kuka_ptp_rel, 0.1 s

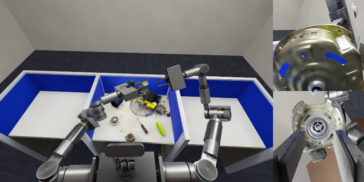R joints -1 58 57 -65 130 97 92, 462 -197 694, -16 95 -27, -65 -30 -69, 26. L joints -161 -103 143 -116 -21 74 -64, 445 -91 706, 51 -86 -5, -78 -48 40, 78. Camera -124 -40 1292, 66 -2 -75, -3 -100 0

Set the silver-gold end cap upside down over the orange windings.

R: GRIP(25.3)
L: PTP_REL {A1 2.78, A2 -0.25, A3 1.48, A4 1.68, A5 -0.77, A6 3.04, A7 -0.69}
L: GRIP(36.9)
